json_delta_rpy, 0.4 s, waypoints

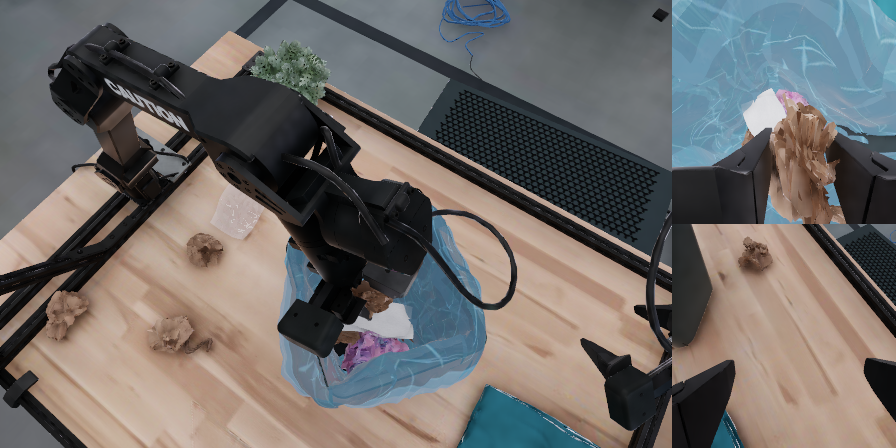R 153 -271 194, 30 60 -74, 89 -45 0, 79. L 6 -17 236, -2 -45 -89, -100 -7 6, 28. Camera -110 -60 710, 33 25 -91, 57 -82 -1

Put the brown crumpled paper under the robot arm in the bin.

{"right": {"position": {"x": -0.1, "y": 0.0, "z": -0.1}, "rotation": {"roll": 0.0, "pitch": 0.1, "yaw": 0.0}, "grip": 1.00}, "left": {"position": {"x": 7.1, "y": -19.0, "z": -17.9}, "rotation": {"roll": -0.6, "pitch": -2.1, "yaw": -0.8}, "grip": 0.32}}
